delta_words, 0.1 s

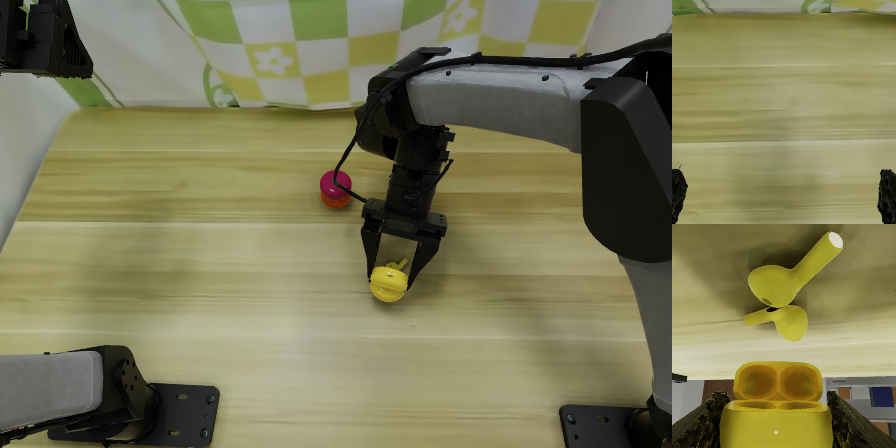R 57 508 205, -21 70 -68, 96 0 -29, 48. L -295 263 326, 3 89 46, 100 0 -6, 94. Camera 560, -2 87 49, 100 3 0

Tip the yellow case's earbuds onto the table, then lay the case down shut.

R right 4 up 12 near 11 tipnear 5 cw 1 tipright 1 close 42 L right 0
